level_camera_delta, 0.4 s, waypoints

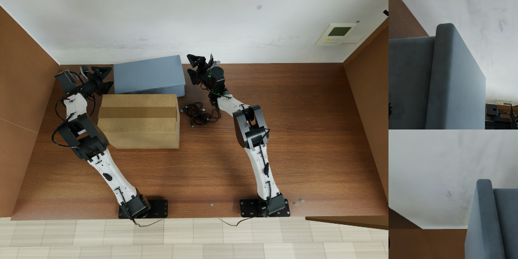R -17 748 633, -67 1 74, -1 100 -2, 94. L -394 761 570, 60 27 76, 29 -95 11, 94. Camera 902, 0 93 37, 100 0 0

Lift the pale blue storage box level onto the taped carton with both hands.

R496502501500499500500 L503495504503503501500
